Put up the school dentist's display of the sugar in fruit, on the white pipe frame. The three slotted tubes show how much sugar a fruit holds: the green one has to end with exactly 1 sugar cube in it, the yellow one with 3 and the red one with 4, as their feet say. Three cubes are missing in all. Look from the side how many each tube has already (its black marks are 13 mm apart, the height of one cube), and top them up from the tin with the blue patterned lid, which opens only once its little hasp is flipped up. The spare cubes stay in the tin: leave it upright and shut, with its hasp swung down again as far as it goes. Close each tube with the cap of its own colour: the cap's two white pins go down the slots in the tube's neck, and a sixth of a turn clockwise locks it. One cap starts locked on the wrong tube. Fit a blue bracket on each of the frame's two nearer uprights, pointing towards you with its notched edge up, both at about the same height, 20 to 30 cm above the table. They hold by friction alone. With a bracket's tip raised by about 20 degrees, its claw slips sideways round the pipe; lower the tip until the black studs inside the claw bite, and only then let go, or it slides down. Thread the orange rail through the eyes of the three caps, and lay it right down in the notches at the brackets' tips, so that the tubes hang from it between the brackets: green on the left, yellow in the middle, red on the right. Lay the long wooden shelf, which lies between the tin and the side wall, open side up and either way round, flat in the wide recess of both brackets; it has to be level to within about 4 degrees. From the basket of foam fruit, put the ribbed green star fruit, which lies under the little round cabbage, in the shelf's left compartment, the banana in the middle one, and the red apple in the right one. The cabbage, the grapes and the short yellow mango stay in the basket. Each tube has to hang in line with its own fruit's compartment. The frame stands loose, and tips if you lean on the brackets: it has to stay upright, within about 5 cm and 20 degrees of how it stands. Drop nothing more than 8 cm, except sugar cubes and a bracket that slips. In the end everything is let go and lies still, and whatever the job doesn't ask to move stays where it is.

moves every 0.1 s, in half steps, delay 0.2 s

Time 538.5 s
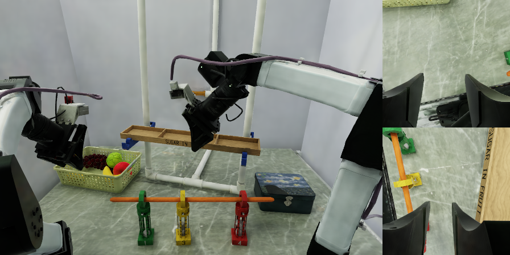C521 R502563382435574518514488598026 L420576378517574565596501473052

R504542458512492497500
R502542462514492499500
R502546466514494497500
R506558458512494495500
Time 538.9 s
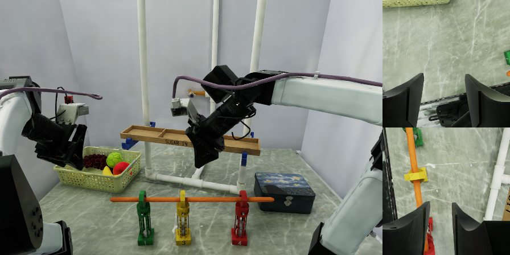C521 R504570373435573520508481598026 L420576378517574565596501473052

R504548464510494496500
R501540480510496498500
R498536490508498498500
R498536492508498496500
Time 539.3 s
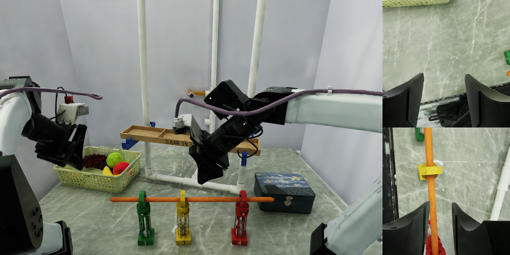C521 R505578365434573520502476597026 L420576378517574565596501473052

R496532494506498496500
R496528494506498496500
R498526496506498496500
R498522496
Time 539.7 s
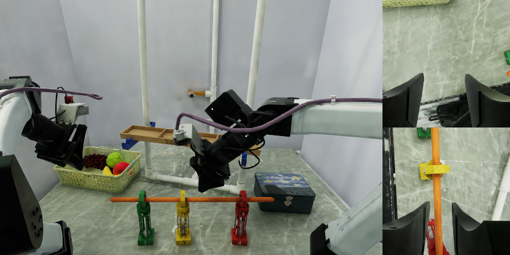C521 R505581363434572521501473596026 L420576378517574565596501473052

R498524500504498496500
R496524502504498496500
R496526504504496496500
R496520502502496494500
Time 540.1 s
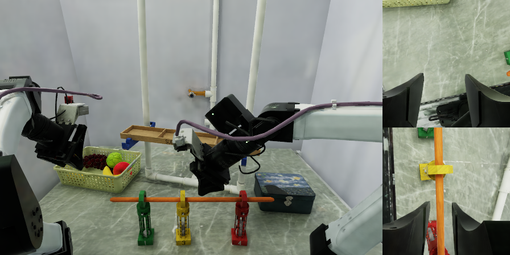C521 R505584362434572523501470596026 L420576378517574565596501473052

R496514502502496496500
R498512502
R498512502502498494500
R500514502502498494500
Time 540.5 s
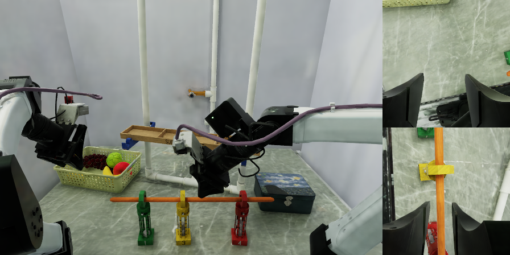C521 R505585363434571523500470595026 L420576378517574565596501473052

R500514500500498494500
R500514500500498494500
R500512500
R500510500
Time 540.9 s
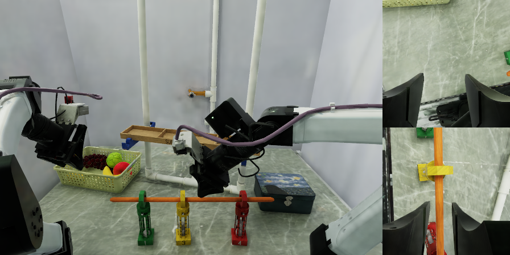C521 R505585363434572523499469595026 L420576378517574565596501473052

R500506500
hold
hold
hold
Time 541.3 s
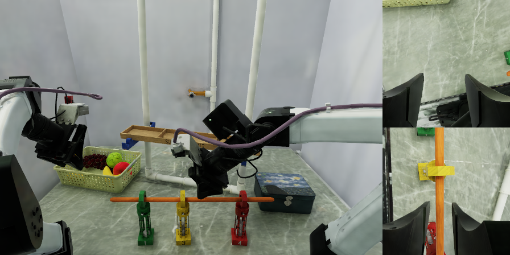C521 R505586363435573523499469595026 L420576378517574565596501473052

R500506500
R498512500
R494524502
R490532504
R484534509
R483528513
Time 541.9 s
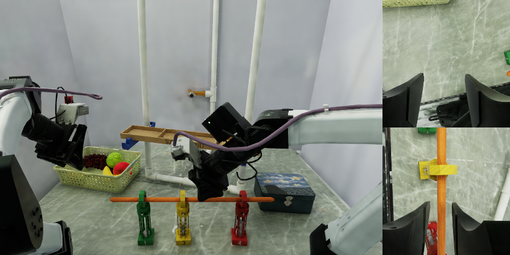C521 R505590363437574522498470595026 L420576378517574565596501473052

R483516513502498506500
R485510513502498508500
R487508513502500508500
R487510513502500506500
